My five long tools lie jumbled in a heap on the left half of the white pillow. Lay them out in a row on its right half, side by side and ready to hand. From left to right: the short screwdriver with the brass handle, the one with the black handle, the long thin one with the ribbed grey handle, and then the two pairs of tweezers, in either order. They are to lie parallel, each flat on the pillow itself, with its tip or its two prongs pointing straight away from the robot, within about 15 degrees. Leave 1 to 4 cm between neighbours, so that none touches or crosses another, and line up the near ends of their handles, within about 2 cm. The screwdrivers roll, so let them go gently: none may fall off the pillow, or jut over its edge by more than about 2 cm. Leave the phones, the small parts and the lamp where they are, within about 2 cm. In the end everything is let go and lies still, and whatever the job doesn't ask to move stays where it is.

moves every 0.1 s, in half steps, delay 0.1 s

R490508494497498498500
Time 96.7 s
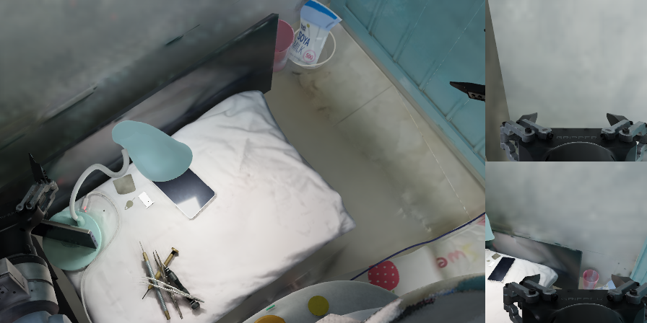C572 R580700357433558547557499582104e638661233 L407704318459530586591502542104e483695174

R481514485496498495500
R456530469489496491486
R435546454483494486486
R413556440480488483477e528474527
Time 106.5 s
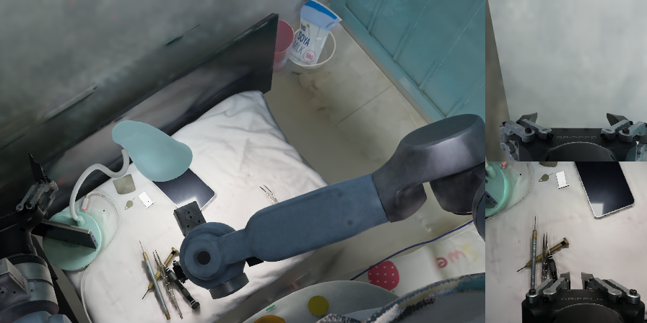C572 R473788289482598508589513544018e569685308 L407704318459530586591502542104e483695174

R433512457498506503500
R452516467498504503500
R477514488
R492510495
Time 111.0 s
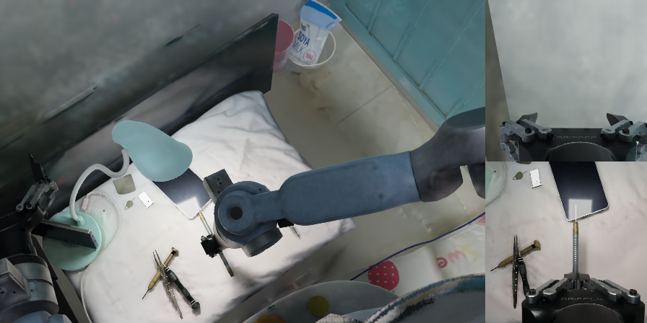C572 R490791301483598498586516548008e584681312 L407704318459530586591502542104e483695174

R590508555505492482493
R585514552506492480493
R565524536502494485493
R547532527502496489493
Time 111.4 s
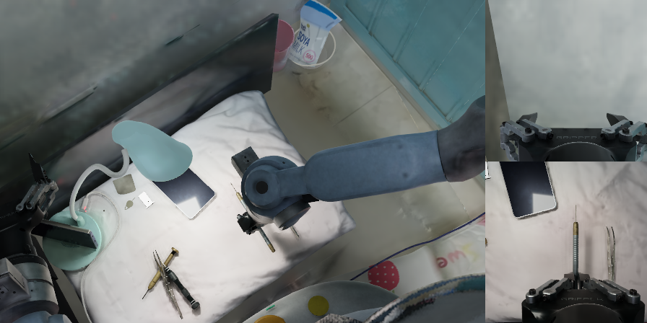C572 R507794312495600500585504553008e590677316 L407704318459530586591502542104e483695174

R523534512502498494493
R508532503
R502522497
R506516494
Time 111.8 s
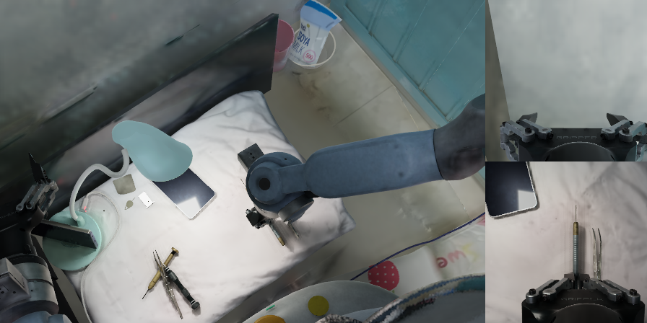C572 R511799316498600501585501553008e589677316 L407704318459530586591502542104e483695174

R503508495500498500520e491490513
R502502494500498500520e491486518
R503498502501498498516
R503498499500500500505
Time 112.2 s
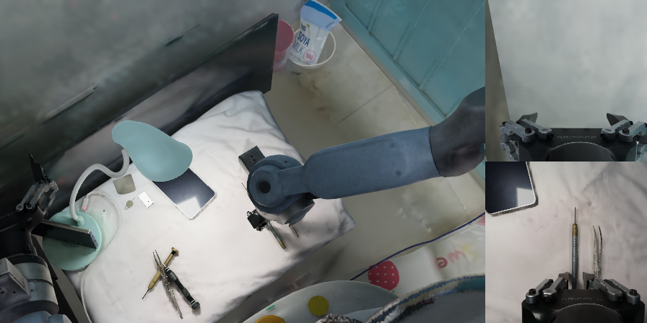C572 R512800315499600501584501554024e588676318 L407704318459530586591502542104e483695174

hold
R500502496
R500502496
R500502496
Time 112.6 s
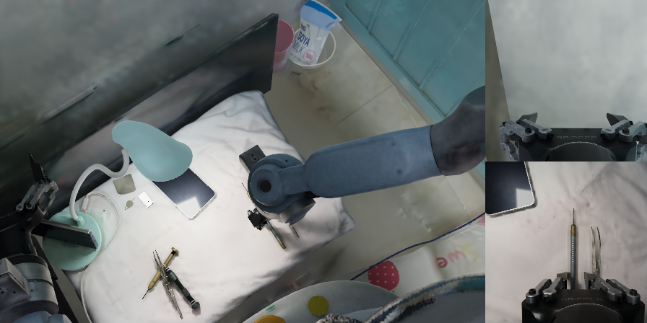C572 R512800315498600501584500554026e588675318 L407704318459530586591502542104e483695174

R500502496
hold
R499494497
R501486498
R500472500
R496458502
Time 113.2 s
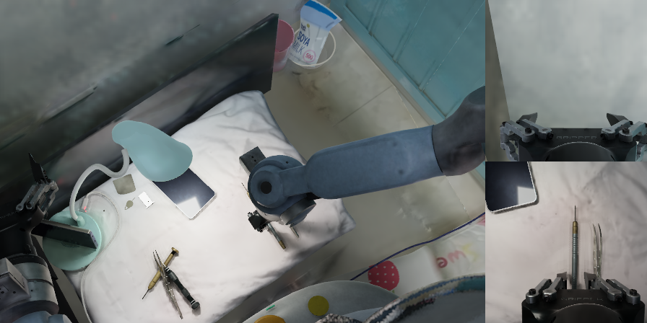C572 R512799314499600501584500554026e589675318 L407704318459530586591502542104e483695174

R478456486
R464460470501502503500
R442472442498504506500
R429484426497506508500e464528479
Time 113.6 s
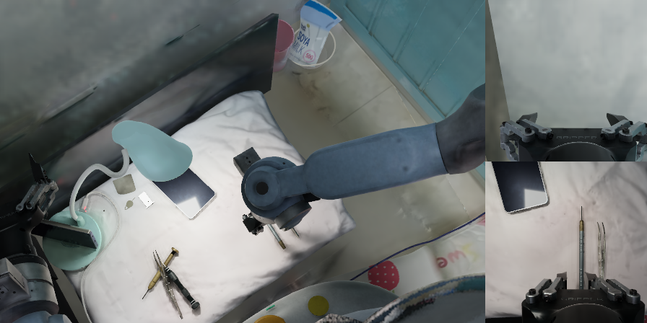C572 R508791310498600502585501552026e588675319 L407704318459530586591502542104e483695174

R417492414497506508495
R414492419498508506495
R405494425498508506495
R401496436498508506500e431542449
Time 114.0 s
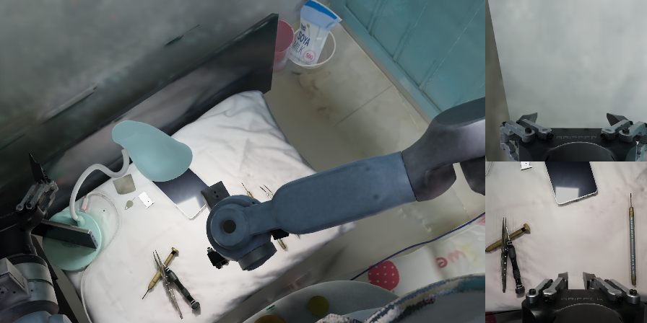C572 R490789293493600500588506548022e578682313 L407704318459530586591502542104e483695174

R401500451498508506500e427536446
R402506456497508505500
R425510473499506502500
R443512485501504503500
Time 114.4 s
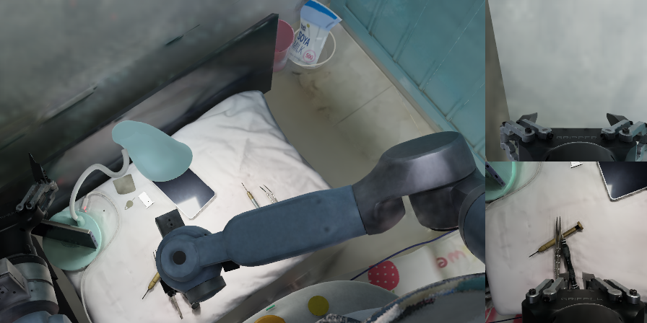C572 R470789281489599499589511543021e563688304 L407704318459530586591502542104e483695174

R471512501
R490508505
R497504508
R497500505
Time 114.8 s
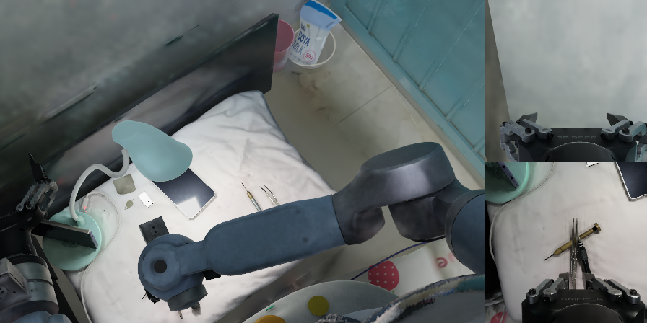C572 R465791280488599499590512542021e558689301 L407704318459530586591502542104e483695174

R498498503
R498498503
R498498503
hold
hold
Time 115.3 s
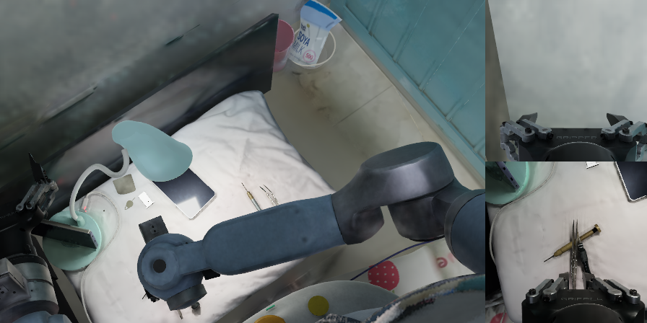C572 R464791280488599499590512542021e557689301 L407704318459530586591502542104e483695174

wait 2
R496520500500502500500
R491542499
R498548499
R507542497
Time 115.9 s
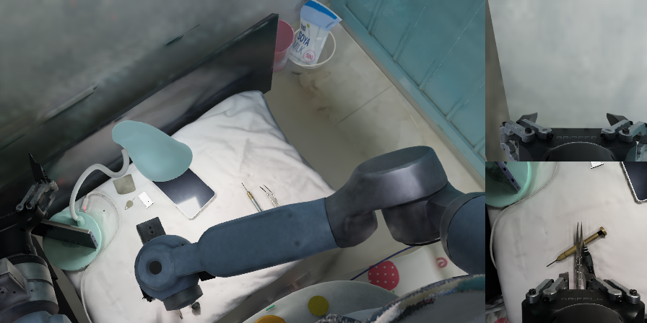C572 R462795281487599500590512541021e555689299 L407704318459530586591502542104e483695174

R506530499
R504520498
R504512498499502497479
R503506495498500499479
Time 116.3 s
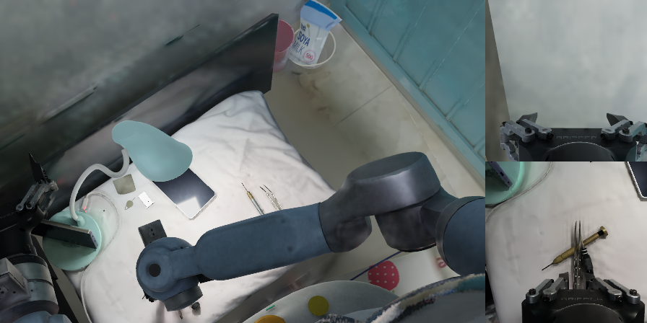C572 R462800281487599500590511541016e553690297 L407704318459530586591502542104e483695174

R503504495498500499489
R505504496500500500490
R504502498500500500490
R505502496500500500490
R504494498
